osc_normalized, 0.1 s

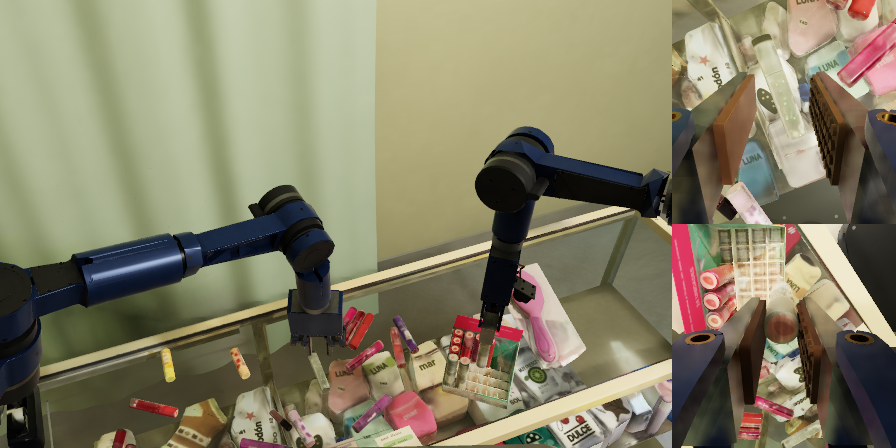R 501 -205 180, -3 1 -100, -94 34 3, 16. L 551 63 84, 28 0 -96, -5 -100 -1, 27. Camera -120 30 936, 76 0 -65, -1 -100 -2

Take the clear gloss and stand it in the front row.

[0.000, 0.000, 0.000, 0.000, 0.000, 0.000, 0.75, -0.028, 0.003, -0.022, -0.038, 0.091, 0.128, 0.26]
